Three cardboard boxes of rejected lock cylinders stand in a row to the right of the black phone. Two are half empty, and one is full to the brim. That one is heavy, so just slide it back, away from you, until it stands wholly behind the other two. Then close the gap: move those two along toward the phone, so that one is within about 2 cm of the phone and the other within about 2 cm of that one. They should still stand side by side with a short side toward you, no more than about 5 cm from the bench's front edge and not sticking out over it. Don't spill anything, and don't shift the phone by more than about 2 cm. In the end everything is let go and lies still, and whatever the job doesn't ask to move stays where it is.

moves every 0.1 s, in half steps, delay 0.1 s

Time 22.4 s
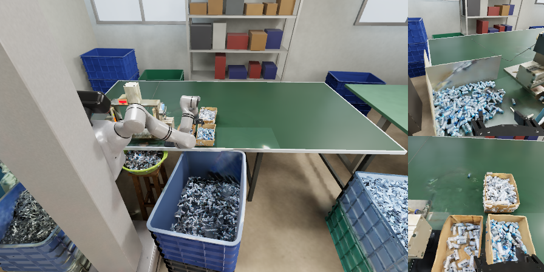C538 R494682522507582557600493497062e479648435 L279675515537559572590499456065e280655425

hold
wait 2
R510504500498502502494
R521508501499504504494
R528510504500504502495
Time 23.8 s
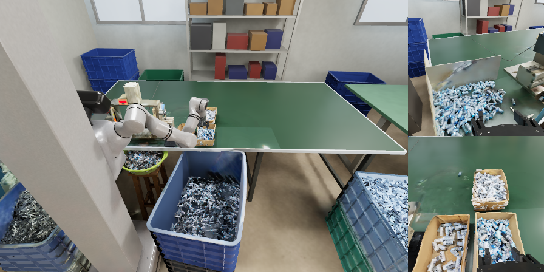C538 R505687523506582557600498493046e481646435 L279675515537559572590499456065e280655425

R519506504
R519506504500502502487
R524508505500502502487
R528508506501502504491
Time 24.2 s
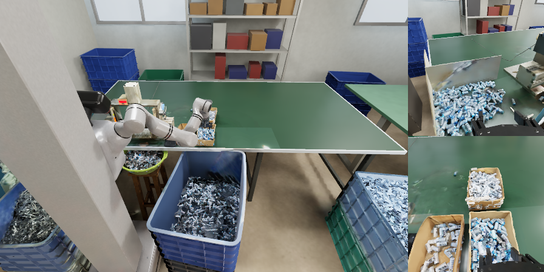C538 R509689523505582557600500491039e482645435 L279675515537559572590499456065e280655425

R526510504501502504500
R526508504501504504500
R526508504
R522504505
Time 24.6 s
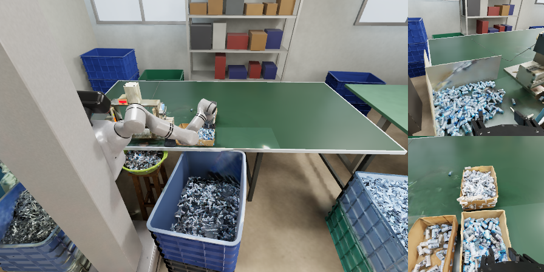C538 R515692523504582557599502490034e483643436 L279675515537559572590499456065e280655425

R520508506502502502491
R520512506501502504491
R523516503501504504494
R524512507
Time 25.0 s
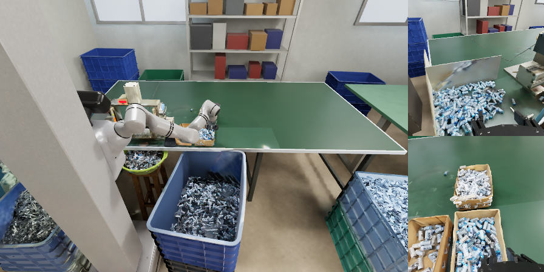C538 R519694524503582557599504488027e484641438 L279675515537559572590499456065e280655425

R524516505500502502500
R514518509
R505520511
R499522513
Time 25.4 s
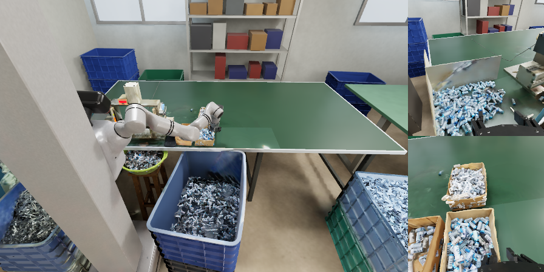C538 R523698524504582557599505487026e484639440 L279675515537559572590499456065e280655425

R496524511
R497522513
R497518513
R496516511
